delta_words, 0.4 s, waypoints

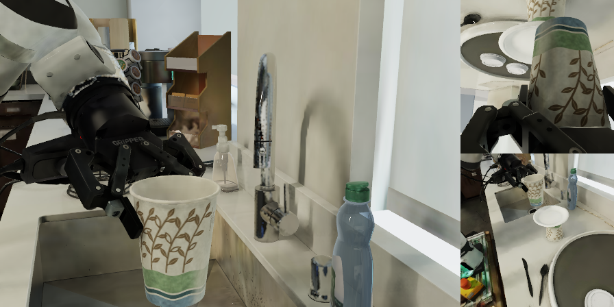R -59 188 481, 53 61 -58, 73 2 69, 78. Camera 416, 0 24 97, 100 0 0

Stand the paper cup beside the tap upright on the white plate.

R right 13 up 3 near 26 tipaway 1 tipright 1 open 1
